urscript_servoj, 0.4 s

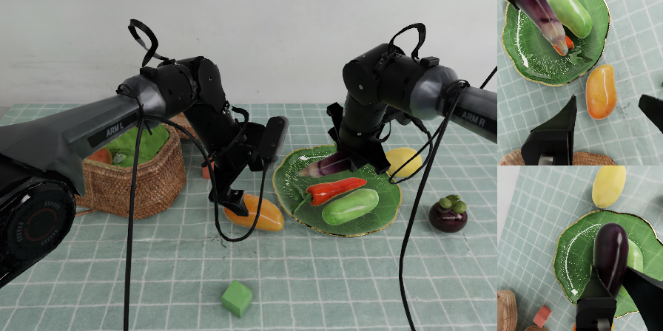R joints 22 122 -107 -17 64 92, 480 -165 111, 34 -13 -93, -86 -46 -24, 38. L joints -26 125 -110 -19 67 89, 416 20 99, 5 -36 -93, -94 30 -17, 91. Camera 16 33 517, 74 -2 -68, -2 -100 1
servoj([0.3857, 2.1361, -1.8660, -0.2895, 1.1097, 1.6022]) # right
rq_move(159) # right
servoj([-0.4619, 2.1860, -1.9207, -0.3367, 1.1686, 1.5549]) # left
rq_move(23) # left

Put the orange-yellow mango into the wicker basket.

servoj([0.3795, 2.3728, -2.2212, -0.2878, 1.2121, 1.6091]) # right
rq_move(185) # right
servoj([-0.4460, 2.1707, -1.9226, -0.3327, 1.1943, 1.6188]) # left
rq_move(20) # left
